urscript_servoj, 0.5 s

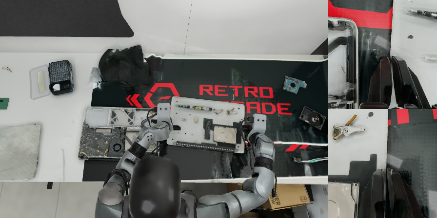R joints -39 -60 17 41 59 37 26, 338 -346 13, 66 11 -75, -5 -98 -19, 4. L joints -55 3 -22 19 -71 47 57, 359 -26 14, 57 -20 -80, -3 -98 21, 4. Camera 13 -2 1025, 36 0 -93, 3 -100 1
servoj([-0.6735, -1.0460, 0.3011, 0.7151, 1.0353, 0.6405, 0.4615]) # right
rq_move(243) # right
servoj([-0.9518, 0.0585, -0.3754, 0.3283, -1.2384, 0.8267, 1.0030]) # left
rq_move(244) # left

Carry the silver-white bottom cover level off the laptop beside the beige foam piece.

servoj([-0.6673, -1.0523, 0.2969, 0.7070, 1.0460, 0.6512, 0.4372]) # right
rq_move(255) # right
servoj([-0.9405, 0.0472, -0.4007, 0.3153, -1.2305, 0.8322, 1.0033]) # left
rq_move(255) # left
